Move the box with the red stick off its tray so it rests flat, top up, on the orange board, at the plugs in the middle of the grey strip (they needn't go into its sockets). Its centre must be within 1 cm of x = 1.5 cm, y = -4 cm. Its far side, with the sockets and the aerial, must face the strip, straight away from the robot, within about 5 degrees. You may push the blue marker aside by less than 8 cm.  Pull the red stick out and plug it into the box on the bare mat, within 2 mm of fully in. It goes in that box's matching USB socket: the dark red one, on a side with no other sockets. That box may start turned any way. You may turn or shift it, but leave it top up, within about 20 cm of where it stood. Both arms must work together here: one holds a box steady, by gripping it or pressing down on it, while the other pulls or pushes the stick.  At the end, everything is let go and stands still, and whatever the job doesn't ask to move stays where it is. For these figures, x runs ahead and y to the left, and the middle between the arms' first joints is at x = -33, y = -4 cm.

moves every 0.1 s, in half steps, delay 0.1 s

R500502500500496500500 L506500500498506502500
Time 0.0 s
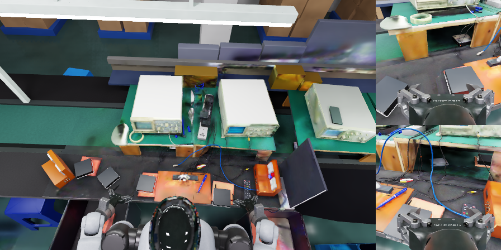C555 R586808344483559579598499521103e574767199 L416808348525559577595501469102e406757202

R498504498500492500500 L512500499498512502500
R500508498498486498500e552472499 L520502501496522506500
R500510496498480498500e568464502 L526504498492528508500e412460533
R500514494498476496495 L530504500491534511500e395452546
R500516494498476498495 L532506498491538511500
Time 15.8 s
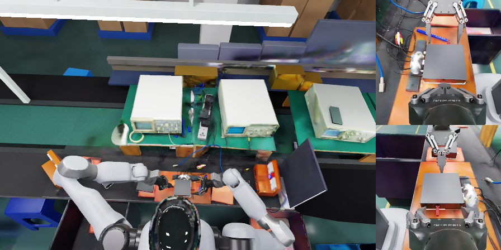C555 R513828355427569502503500600079e616776278 L485829356561580501502500400000e379705331

R475488487500496506500 L524482495502504494500
R475488485500494506500 L524480493502504492500
R475488485500494508500 L524480493500504492500
R475488485500496508500 L524480493500504492500
R477488485498496506500 L524482495502502494500
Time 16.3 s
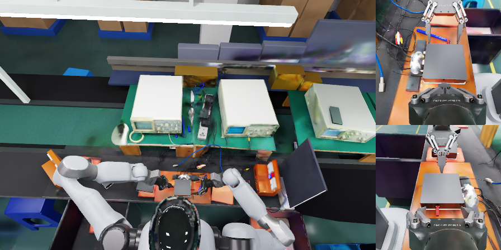C555 R513828355427568502502499600079e616776278 L484829356561580501502500400000e379705331

R477488487498496506500 L524480497502502494500
R477486487498496506500 L524480495502502492500
R475492487500496506500 L524484495502502492500
R475496489500494506500 L524488497502502492500
R475504489498494506500 L522494495500502494500
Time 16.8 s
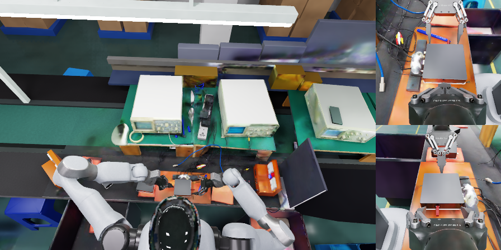C555 R513828355427569502502499600079e616776278 L485830356561579502503501400000e379705331

R477508491498494506500 L522496497500502494500
R484510493500494506500 L518498499502502494500
R488508495500494506500 L514498499502502492500
R496504496498496506481 L506494500502502494500
R504502498498498504481 L496492500
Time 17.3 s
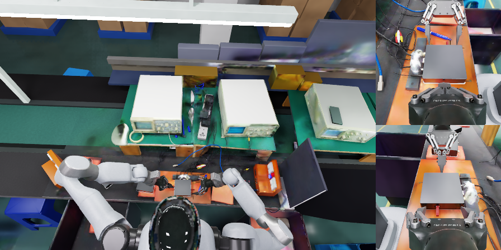C555 R514831356426567500499500600076e615777279 L485832356562579502502500400000e379706331

R508500498500498504470 L494476500500500500500
R514500495500500504479 L496464502500500504500
R515504491498502508479 L512466495501502514500
R513506489499502510488 L523478491501504522500
R510508491498502506493 L525482490503504516500
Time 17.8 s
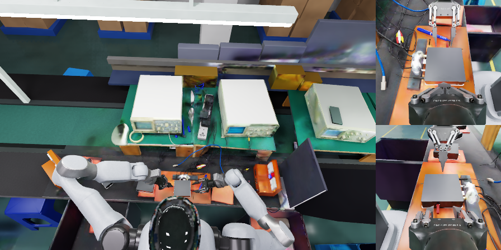C555 R515831355422562500499499600039e616776277 L486826355554584501501500400000e381702332

R508506494500502506494 L520492495501502514500
R506502494500502506495 L516498493501502516500
R510506491498502506500 L522494497503504514500
R506504494 L514496497501502510500
R506506496500502504500 L512498499501502510500
